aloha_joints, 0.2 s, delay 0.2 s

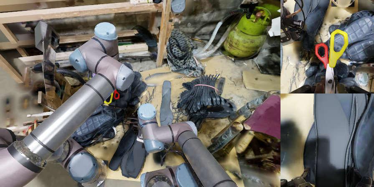R joints 107 -111 147 -126 -90 28, 214 -27 62, 0 0 -100, 19 98 0, 79. L joints 58 -105 105 -89 -90 -31, 390 146 308, -1 0 -100, 0 100 0, 17. Camera -90 -10 1001, 53 3 -85, 8 -100 2
[1.017, -1.840, 1.831, -1.546, -1.573, -0.538, 0.20, 1.860, -1.937, 2.569, -2.197, -1.567, 0.491, 0.91]

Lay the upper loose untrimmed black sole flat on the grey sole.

[1.017, -1.840, 1.831, -1.546, -1.573, -0.538, 0.00, 1.860, -1.920, 2.580, -2.222, -1.568, 0.491, 0.91]
